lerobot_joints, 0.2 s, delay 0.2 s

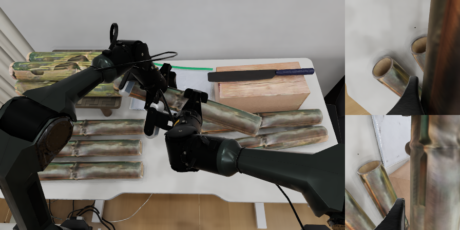R joints 65 107 -72 -57 56 21, 312 -6 298, 71 -9 -70, 66 -24 71, 87. L joints -27 117 -92 -14 56 -87, 390 64 238, 7 -32 -95, 92 -35 19, 67. Camera 0 1 855, 47 7 -88, 3 -100 -6
{"right_j1.pos": 64.6, "right_j2.pos": 106.9, "right_j3.pos": -72.2, "right_j4.pos": -56.7, "right_j5.pos": 56.0, "right_j6.pos": 21.3, "right_grip.pos": 88, "left_j1.pos": -27.2, "left_j2.pos": 116.8, "left_j3.pos": -92.1, "left_j4.pos": -14.1, "left_j5.pos": 56.4, "left_j6.pos": -86.7, "left_grip.pos": 67}

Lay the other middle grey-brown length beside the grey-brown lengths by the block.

{"right_j1.pos": 64.6, "right_j2.pos": 107.0, "right_j3.pos": -72.2, "right_j4.pos": -57.4, "right_j5.pos": 57.2, "right_j6.pos": 21.6, "right_grip.pos": 89, "left_j1.pos": -27.0, "left_j2.pos": 115.5, "left_j3.pos": -92.6, "left_j4.pos": -14.3, "left_j5.pos": 55.7, "left_j6.pos": -87.5, "left_grip.pos": 45}
